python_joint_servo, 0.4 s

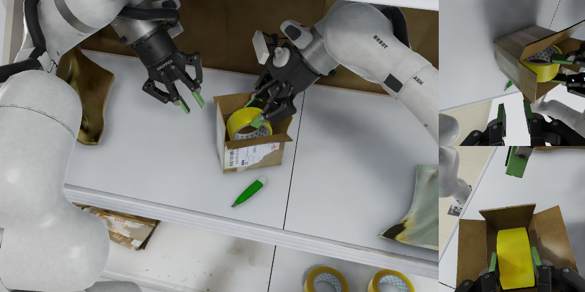R joints 85 -23 -51 -103 21 98 -76, 397 18 554, -22 60 -77, 94 35 1, 47. L joints 14 -20 -10 -99 -39 68 -20, 368 144 594, -20 -55 -81, 30 -82 48, 30. Camera -235 -14 1143, 67 11 -74, 16 -99 0
right.servo_j([1.480, -0.406, -0.893, -1.805, 0.365, 1.716, -1.332])
right.gripper.move(0.047)
left.servo_j([0.237, -0.346, -0.168, -1.726, -0.674, 1.179, -0.342])
left.gripper.move(0.030)

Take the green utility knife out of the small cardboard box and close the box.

right.servo_j([1.463, -0.398, -0.869, -1.842, 0.323, 1.739, -1.331])
right.gripper.move(0.007)
left.gripper.move(0.028)
